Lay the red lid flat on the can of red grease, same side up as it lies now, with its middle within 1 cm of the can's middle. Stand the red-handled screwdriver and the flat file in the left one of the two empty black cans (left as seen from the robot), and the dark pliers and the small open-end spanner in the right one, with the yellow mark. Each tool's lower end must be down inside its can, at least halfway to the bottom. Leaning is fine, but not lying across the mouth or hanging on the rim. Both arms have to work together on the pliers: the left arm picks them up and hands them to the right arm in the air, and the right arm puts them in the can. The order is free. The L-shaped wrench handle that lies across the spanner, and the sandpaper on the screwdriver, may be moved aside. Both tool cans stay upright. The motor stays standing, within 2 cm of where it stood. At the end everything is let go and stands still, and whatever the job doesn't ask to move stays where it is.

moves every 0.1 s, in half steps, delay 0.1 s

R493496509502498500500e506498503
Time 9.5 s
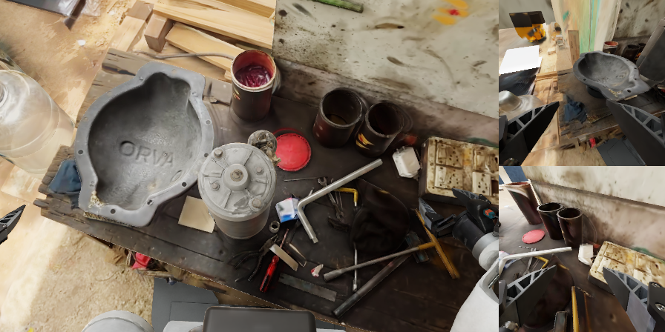C571 R607735307475559576595501530080e578721200 L381700299544559568583502444080e394684193

R478486535504492500500e521492510
R453476566506486499500e545484519
R433470584508480499500e564474529
R417476584504478500500e574464534
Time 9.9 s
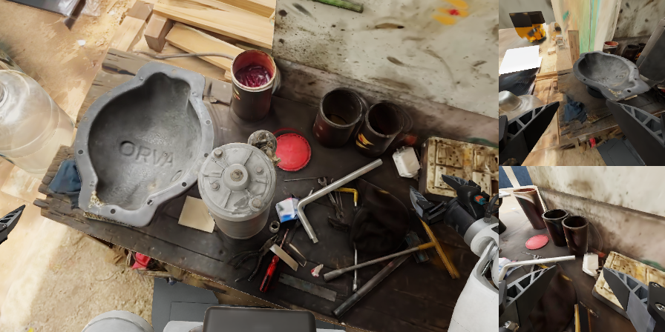C571 R599732316469556577593501537080e584719202 L381700299544559568583502444080e394684193

R412492575496478498500e583452539
R414514556490480497500e585442540
R430538534481486494500e579434539
R451560510475492489500e573430536
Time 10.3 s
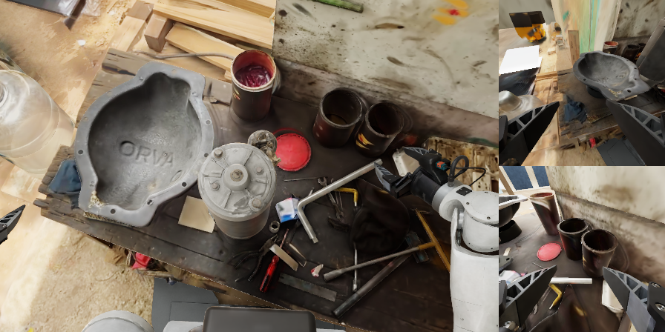C571 R580734330458558569587505549080e599710209 L381700299544559568583502444080e394684193

R477566493472496487500e562430531
R498566480474500487500e549438526
R514554480480502486500e534450518
R514532484487500489500e521468512
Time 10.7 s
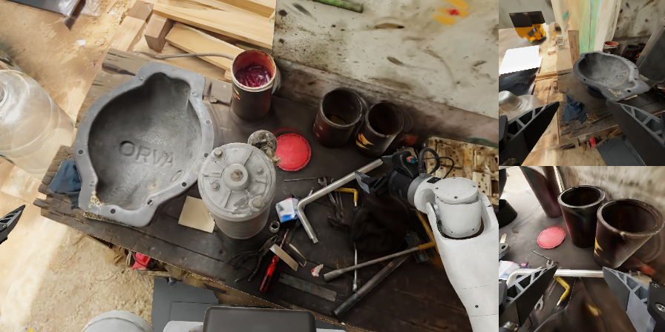C571 R574747328461573556586508549080e610698215 L381700299544559568583502444080e394684193

R509510495493500495500e509486507
R504500500
hold
hold
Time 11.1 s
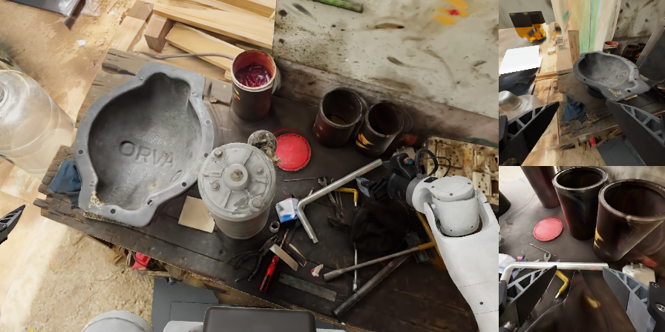C571 R576750327463577553587508549080e612695216 L381700299544559568583502444080e394684193

hold
R498500502e500500502
R487500508502500502500e499502506
R470500516503500506500e498506514
R454498523503500508500e497510525
R443496531505500507500e494510533
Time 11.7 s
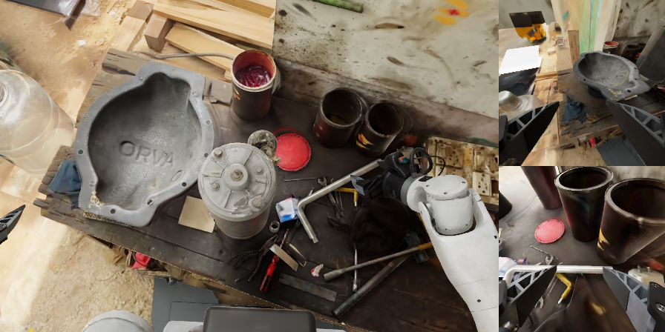C571 R571751328462576553587510549080e611695218 L381700299544559568583502444080e394684193

R432492536505500509500e494510539
R422490537503500510500e493510547
R420488538503500508500e492508553
R418488536503498506500e493502557
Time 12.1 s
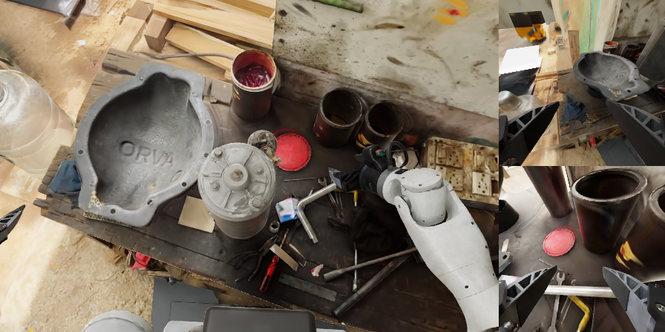C571 R557752333458573553586515548080e610697226 L381700299544559568583502444080e394684193

R417490532e491498561
R423492529500498500500e491494563
R428494523498498498500e490488566
R440494521499500494500e491482563
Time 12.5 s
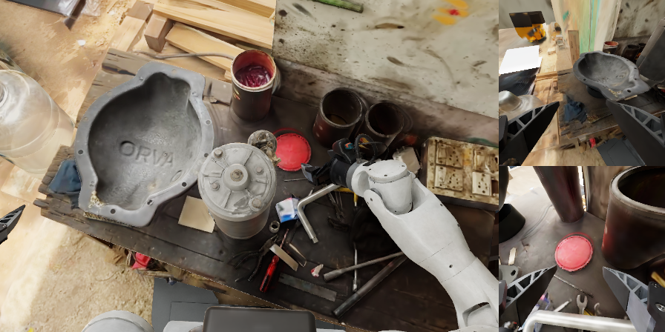C571 R541754337456574551586517548080e609696238 L381700299544559568583502444080e394684193

R453498516499500490500e491476559
R465502510496500486500e493474557
R479502509496500484500e492470553
R489502507498500484500e493468547
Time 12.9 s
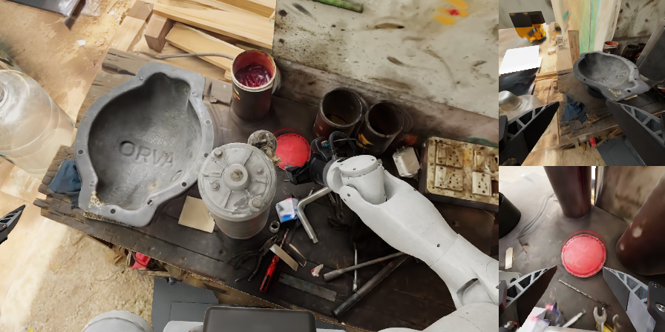C571 R532758336463580547587512547080e607692249 L381700299544559568583502444080e394684193

R499502508500502484500e495470541
R507502507500502484500e494472533
R509500507498502486500e495476527
R509500507499502490500e496480521
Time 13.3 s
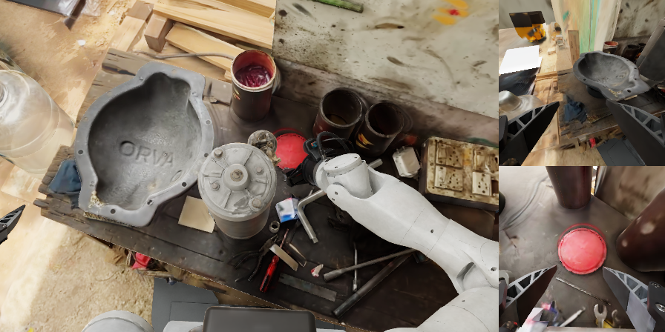C571 R533760336474585545589503545080e606687256 L381700299544559568583502444080e394684193

R505498505e499488512
R503496506e500494504
R500498504
hold
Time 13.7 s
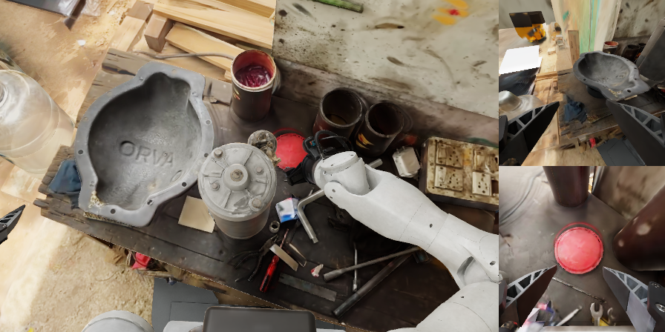C571 R534760336477586545589500545080e605684259 L381700299544559568583502444080e394684193

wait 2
L502502502e500502502
L507506507502502498500e501508506
L518510514504506496500e501516512
L527516521505508493500e500524518
L536518530507510493500e501530524
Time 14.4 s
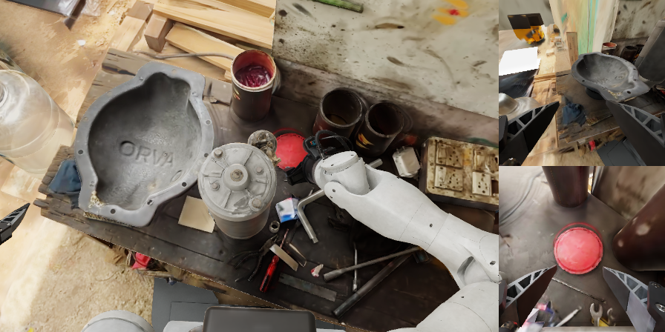C571 R534760336477586545589500545080e605684259 L383702301547557568582501442080e394686195

L545520539507512493500e502534532
L556518548509516491500e501540540
L569514554513520490500e502542548
L579512559513522490500e504542554
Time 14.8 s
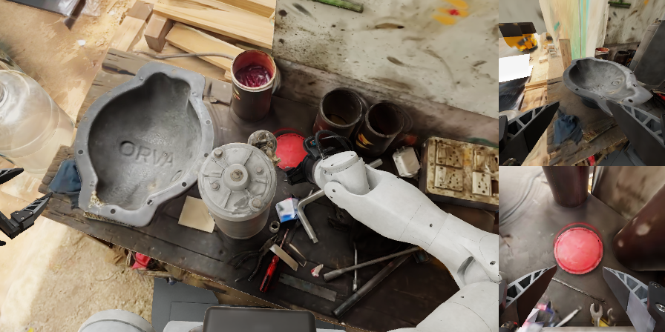C571 R534760337477586545589500545080e605684259 L393706310557550566576500434080e395693201

L588506562513524492500e505542562
L598496567517528494500e504538570
L607488568517530494500e505534576
L612482565518532498500e506528584
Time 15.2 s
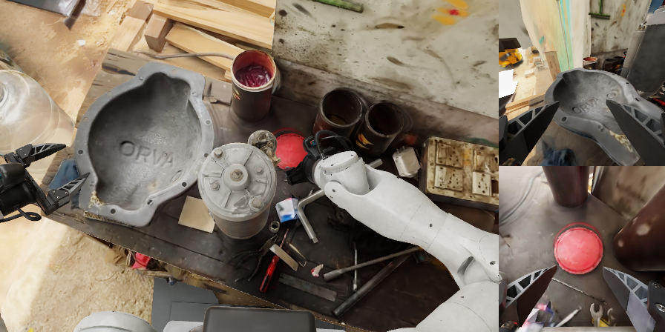C571 R534760337477586545589500545080e605684259 L412707322571540558562504422080e396701214

L618472563520534502500e506520588
L624464558523534503500e507512590
L625460552523536505500e507504592
L622456544521536510500e507494596
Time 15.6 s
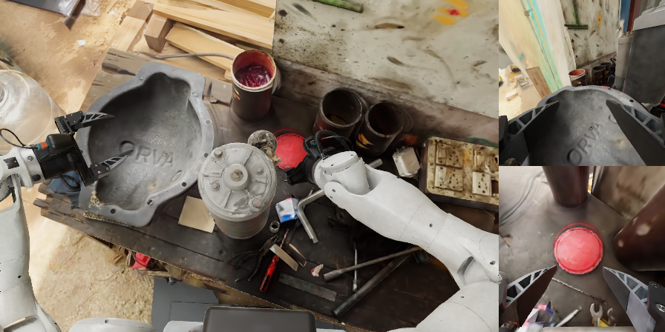C571 R534760337477586545589500545080e605684259 L436702334583533545542517411080e397705232

L617452537524536513500e507484594
L612452527524534517500e507476590
L605456520524532519500e508468584
L596456515525532521500e507460580
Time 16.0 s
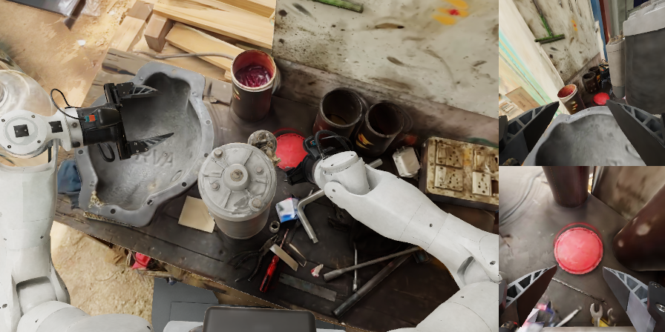C571 R534760337477586545589500545080e605684259 L460694341589536529516534407080e399702250

L584460512523528523500e505454574
L573464508523526523500e506450566
L563470505523524523500e505448558
L551476504521520526500e504446550
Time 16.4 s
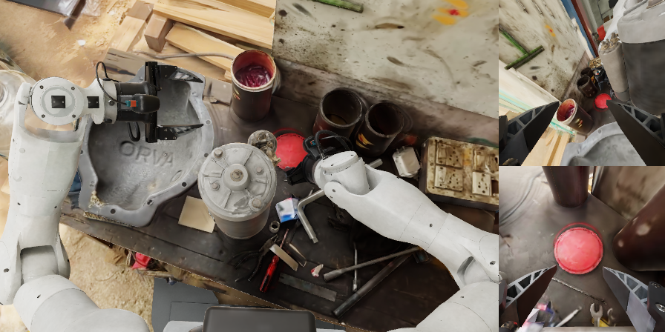C571 R534760337477586545589500545080e605684259 L477686343587547518491550414080e400693264

L539480506519516524500e503446544
L531484504517516522500e502450536
L523488505517512522500e502452530
L517488506514510520500e501456524
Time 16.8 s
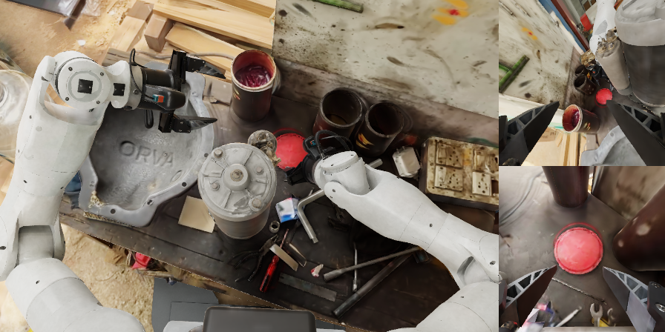C571 R534760337477586545589500545080e605684259 L485683344580559514472557423080e401683273

L511490505512508517500e502462518
L505492505510506513500e501472512
L502496504507504509500e499478508
L500498502505502505500e498486504
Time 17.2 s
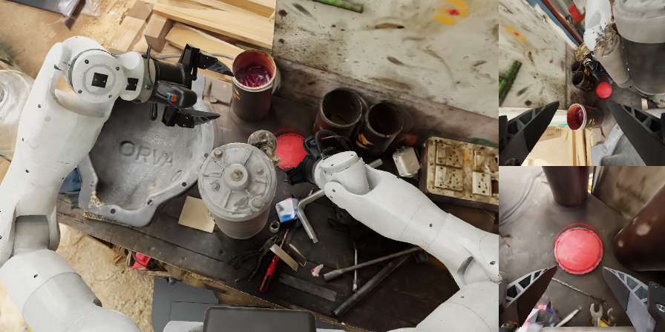C571 R534760337477586545589500545080e605684259 L488682344574566515461560430080e401676276

Le500494502
hold
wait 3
L505510505e505500505
L522538520498500504500e516504514
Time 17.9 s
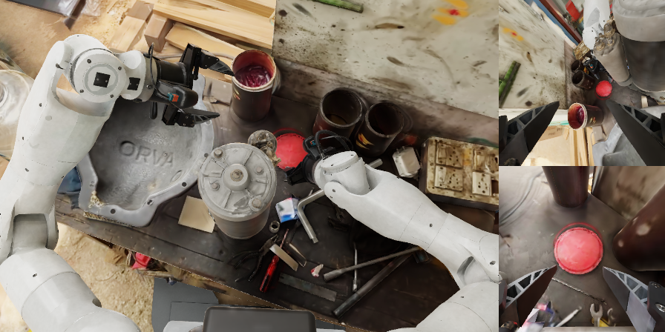C571 R534760337477586545589500545080e605684259 L488682345573567516460560431080e402675277

L544578535495500507500e534510528
L565616541495504511500e549516537
L575648540496506517500e559516541
L582670531499508522500e570516544
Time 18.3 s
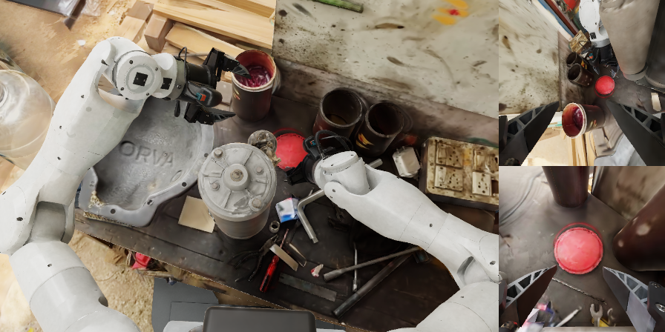C571 R534760337477586545589500545080e605684259 L497700353568572515456557431080e408677282

L579682519503514528500e575516542
L571680504505518530500e579514537
L556668495510520531500e576512531
L541648493511522529500e571510524
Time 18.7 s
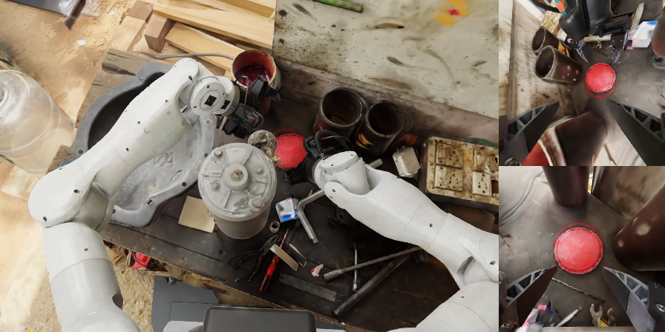C571 R534760337477586545589500545080e605684259 L513736357554583512438549439080e423680290

L529620493511520525500e563508519
L517586494511516521500e548504513
L509548495508510513500e529502507
L504518498502504504500e512500503
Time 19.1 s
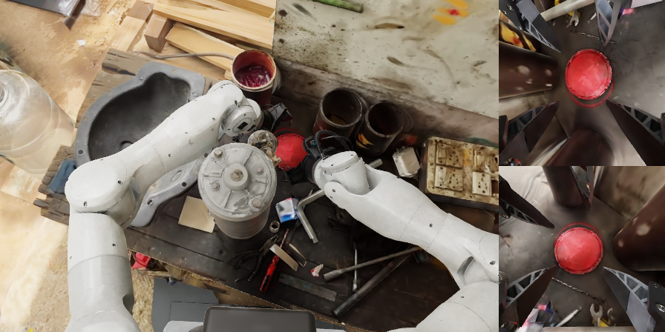C571 R534760337477586545589500545080e605684259 L518758356542590513424543452080e434682294

L502504500
hold
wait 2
R500504498 L500506502500500500479
R500510498 L498512504500500500479
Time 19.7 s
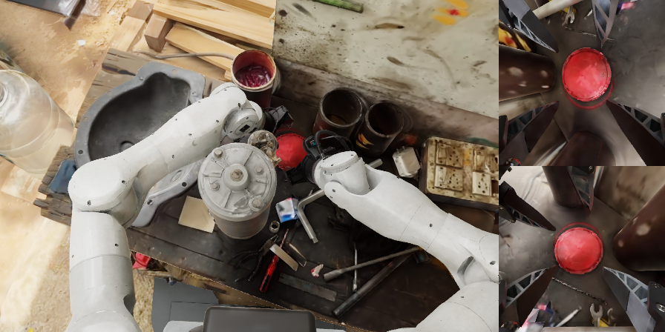C571 R534760337477586545589500545080e605684259 L518759356541590513423542453075e435682294

R500514498 L496516502500500500469
R502514496 L494518501498500500479
R500514496500500500493 L494518501498500500469
R502516496500500498493 L496518502500500500478
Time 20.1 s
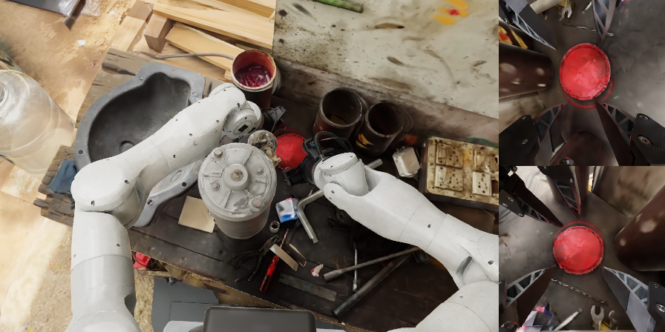C571 R534762337477586545589500545078e605685259 L517762357541590513423542453036e436683294

R500516496500500498494 L496518500500500500469
R500514496 L496518500500500500479
R502516496 L496518500500500502493
R502518498 L498518498
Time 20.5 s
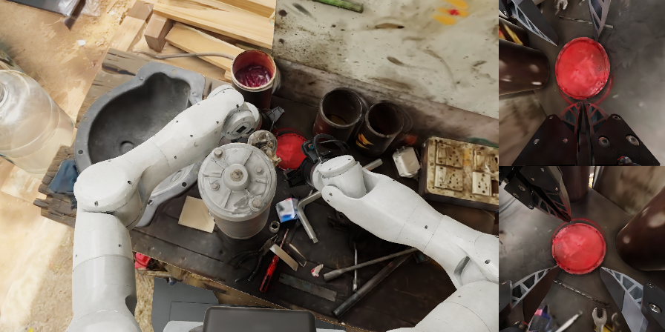C571 R534765336477586546589500545071e605686259 L517765357541590514423543453000e437684293

R500516500 L502516496
R498512500 L501512494
R496508500 L503510494
R496508500e497496508 L503510494
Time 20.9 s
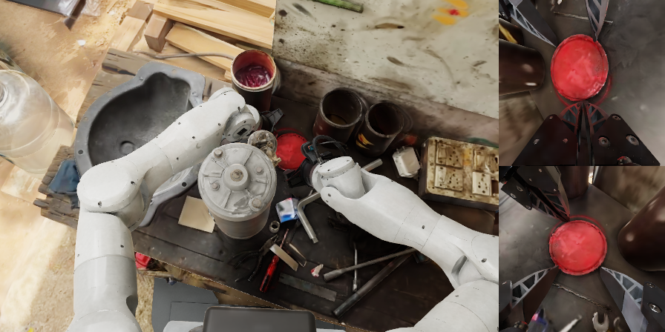C571 R534767337478586546589499545071e604687259 L517767357541590514423542453000e438684293

R496508502 L505508493
R497502506 L503508494
R496504504 L505506493
R496504502 L505504491
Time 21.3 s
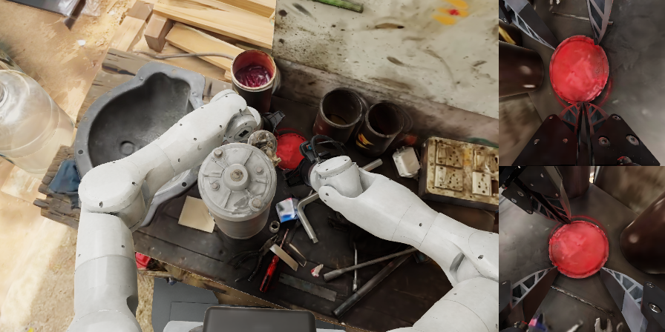C571 R533768337478586546589499545071e603686260 L517768356541590514423542453000e438685293

R498502500 L505502491
R498502500 L505502491
R496504502 L507502489
R496504502 L509502487
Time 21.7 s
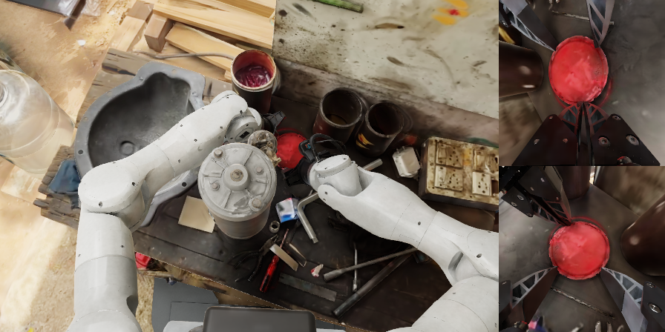C571 R533768338478586546589500545071e603686261 L517768356540590514423542452000e438685293

R496498500 L509496487
R498492500 L511492487
R498480500 L513480488
R498468502 L511472491
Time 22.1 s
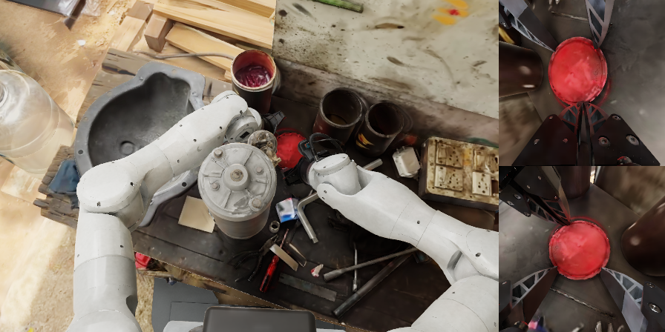C571 R533768338478587545589499545071e603686261 L517767356540591514422541452000e437684293

R497462506 L509466495
R497462506 L509468495
R496462504 L509468495
R496462504 L509466493
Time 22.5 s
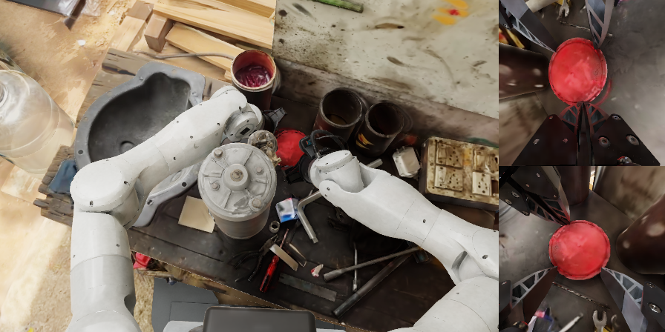C571 R533762338478587545589499545071e604684261 L517761356540591514422541452000e435682294

R495462507 L509466493
R497468506 L509474495
R497480506e504484504 L509486495
R496490504e503486506 L509496493
